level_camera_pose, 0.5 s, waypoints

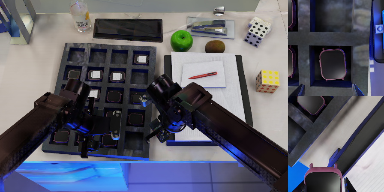R 60 793 294, -12 98 15, 81 1 59, 38. L -132 846 294, 36 93 5, -8 8 -99, 50. Camera 914, 0 90 45, 100 1 0
R515698324488598515581501559038 L467712324536593505492508401050

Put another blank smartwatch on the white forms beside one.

R518697324490598516586500552028 L470712324535593507494510401051
